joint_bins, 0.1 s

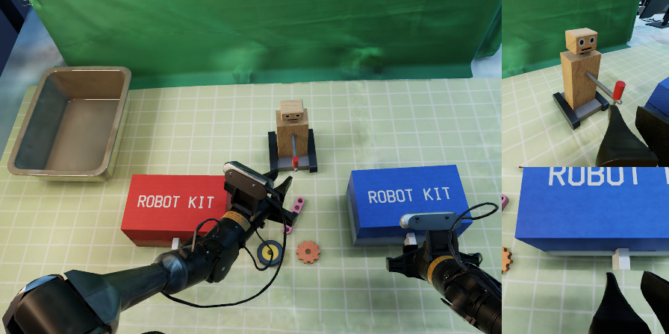R joints 28 70 -27 -32 23 50, 256 -220 76, 53 4 -85, 7 -100 -1, 34. L joints -41 98 -41 -15 -34 8, 370 29 141, 80 -50 -33, -52 -86 3, 24. Camera -2 5 851, 49 10 -87, 5 -100 -8

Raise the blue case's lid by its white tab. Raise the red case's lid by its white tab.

128 128 128 128 128 128 87 130 116 136 136 136 119 61
